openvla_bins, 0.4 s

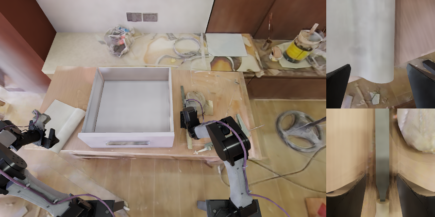R 143 78 1037, -5 -28 96, 100 -5 3, 46. L -594 152 898, 23 -11 97, 92 35 -18, 86. Camera 977, 1 -45 -89

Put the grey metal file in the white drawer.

128 125 125 130 128 127 0 128 128 128 128 128 128 254
